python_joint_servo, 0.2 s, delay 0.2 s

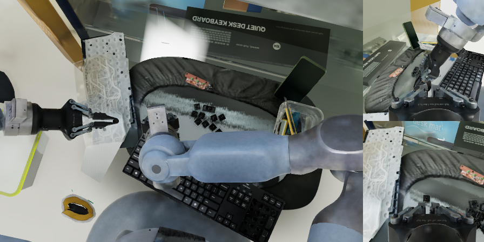R joints 11 81 -81 105 122 2 72, 377 126 34, 46 19 -87, 38 -93 0, 13. L joints 7 4 65 -110 -53 -22 38, 310 216 149, 27 -84 -47, -95 -31 0, 9. Camera 179 16 1095, 18 4 -98, 24 -97 0
right.servo_j([0.191, 1.415, -1.417, 1.833, 2.124, 0.029, 1.261])
right.gripper.move(0.013)
left.servo_j([0.126, 0.074, 1.136, -1.912, -0.920, -0.379, 0.669])
left.gripper.move(0.009)

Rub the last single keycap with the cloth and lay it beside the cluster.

right.servo_j([0.187, 1.424, -1.416, 1.803, 2.124, 0.017, 1.241])
left.gripper.move(0.000)
